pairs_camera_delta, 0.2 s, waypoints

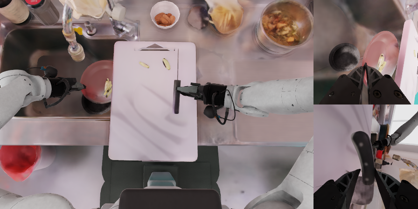R 77 -49 809, -91 -14 39, -36 -17 -92, 37. L -295 -71 916, 52 -8 85, 79 -32 -52, 3. Camera 861, -1 -21 -98

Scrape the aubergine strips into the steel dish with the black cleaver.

R: position x=-4 y=+0 z=+2 rotation rx=+0.1 ry=-0.1 rz=-0.4 grip=-37 | L: position x=+0 y=-8 z=+0 rotation rx=-0.1 ry=+0.6 rz=-0.3 grip=-3
